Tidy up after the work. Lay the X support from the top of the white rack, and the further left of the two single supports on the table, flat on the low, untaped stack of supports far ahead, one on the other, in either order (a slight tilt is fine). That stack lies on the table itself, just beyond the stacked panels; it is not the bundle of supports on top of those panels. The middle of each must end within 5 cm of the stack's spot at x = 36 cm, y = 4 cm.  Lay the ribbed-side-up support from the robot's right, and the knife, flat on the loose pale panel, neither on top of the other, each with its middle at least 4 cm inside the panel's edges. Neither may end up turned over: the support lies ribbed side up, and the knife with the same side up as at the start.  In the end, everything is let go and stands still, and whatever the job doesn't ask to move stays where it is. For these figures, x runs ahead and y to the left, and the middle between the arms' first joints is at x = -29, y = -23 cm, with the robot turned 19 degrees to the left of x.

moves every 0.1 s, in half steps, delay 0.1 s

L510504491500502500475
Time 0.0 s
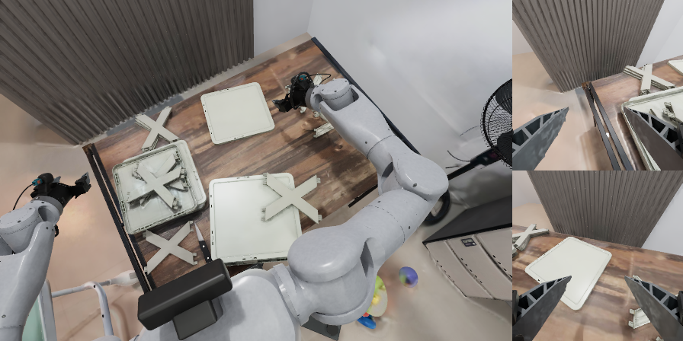C568 R519695405445561557571498571082e581637297 L355697331485561578599502517082e374647203

L519506482500502500475
L539512460496510498485
L557516444494518499500
L576520424491528501500
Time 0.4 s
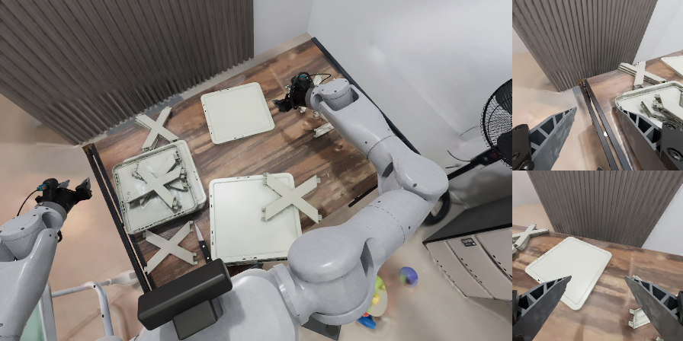C568 R519695405445561557571498571082e581637297 L362699324491562578599502510058e373641197

L591524411489536500500
L593524401487542501500
L595526395485544500500
L593526394484542502500
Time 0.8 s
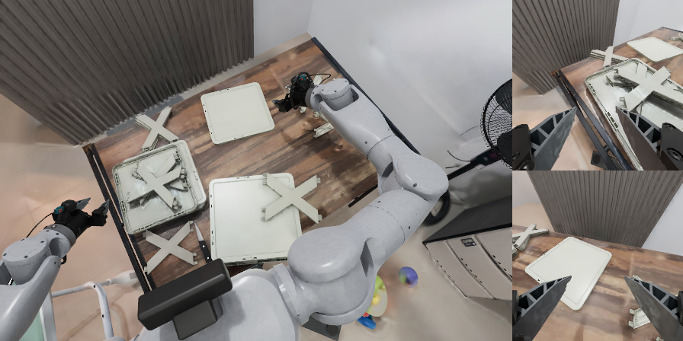C568 R519695405445561557571498571082e581637297 L382702306513567573598501481058e372625189

L595528395485544504500
L597530396485546504500
L594532397485544504500
L590534408488540503500
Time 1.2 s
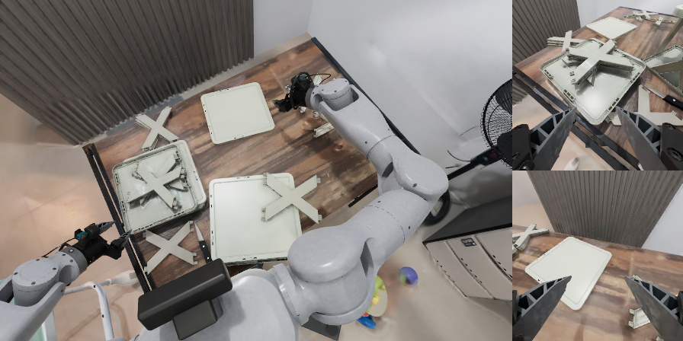C568 R519695405445561557571498571082e581637297 L401707286532574559587502451058e372611188

L584538416490538502500
L567540435493530501500
L554540451494520499500
L539532471496510498500
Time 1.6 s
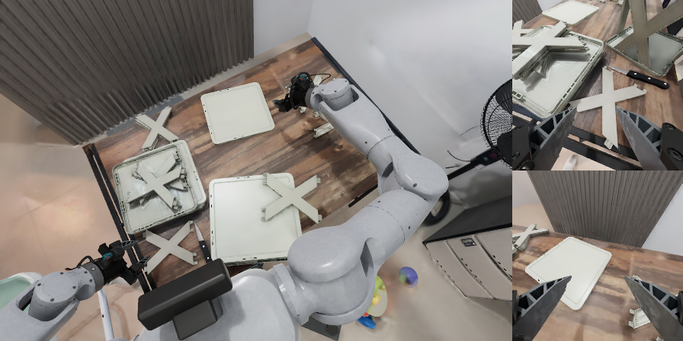C568 R519695405445561557571498571082e581637297 L413714274541577548575501434058e372609188

L528524480498506499500
L513514490
L507506494
hold
